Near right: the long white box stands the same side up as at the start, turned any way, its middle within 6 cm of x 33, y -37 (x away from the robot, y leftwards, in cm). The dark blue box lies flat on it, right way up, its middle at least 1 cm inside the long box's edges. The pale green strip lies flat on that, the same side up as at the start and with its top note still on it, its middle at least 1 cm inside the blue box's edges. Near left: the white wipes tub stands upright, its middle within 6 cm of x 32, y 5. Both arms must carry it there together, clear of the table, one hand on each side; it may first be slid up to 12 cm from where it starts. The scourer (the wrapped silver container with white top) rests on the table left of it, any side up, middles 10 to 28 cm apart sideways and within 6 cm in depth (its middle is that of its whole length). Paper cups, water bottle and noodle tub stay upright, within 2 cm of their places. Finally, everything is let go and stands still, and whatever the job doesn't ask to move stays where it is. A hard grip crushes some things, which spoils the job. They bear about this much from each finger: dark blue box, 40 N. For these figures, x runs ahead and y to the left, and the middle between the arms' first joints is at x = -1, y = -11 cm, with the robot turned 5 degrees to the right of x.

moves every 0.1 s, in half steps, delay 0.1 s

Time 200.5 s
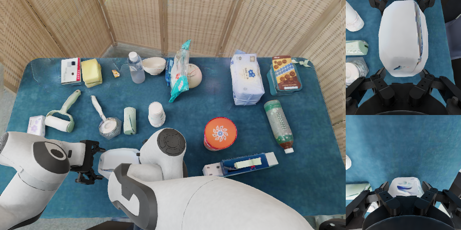C569 R476694278468595499503499400083e541550221 L441692278545590500501499400082e432543212

R490494508 L512500516501502494490
R490494506 L512500512501502494490
R490494506 L512500512501502494490
R490494506 L512500512501502494490
R490494506 L512500512501502494490
R491494504 L512500512501502494490
R491494504 L512500512501502494490
R491494504 L513500510501502494490
R491494504 L513500510501502494490
R491494504 L513500510501502494490
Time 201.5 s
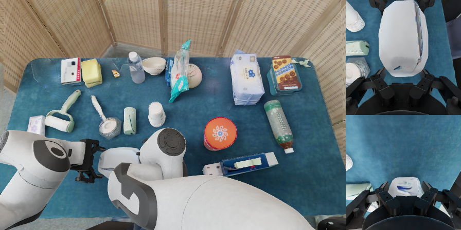C569 R475694278468595499502500400083e540550221 L441693279545589500501499400082e432543212

R491494504 L513500510501502494490
R494494506501502503514 L508500510501502494514
R497494505 L506498510501502494500
R511488504 L489492510501502494500
R530480504 L471484511501502494500
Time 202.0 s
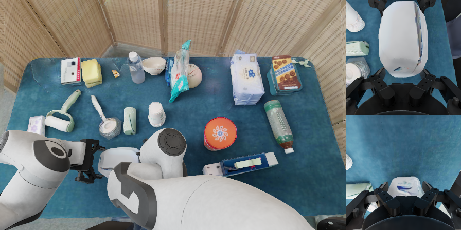C569 R475694278467595499502500400085e541550221 L441693279545589500500500400085e432543212

R546466504 L457466510500500493500
R563450502 L444448509
R569416501 L449414507
R572388496 L462384506
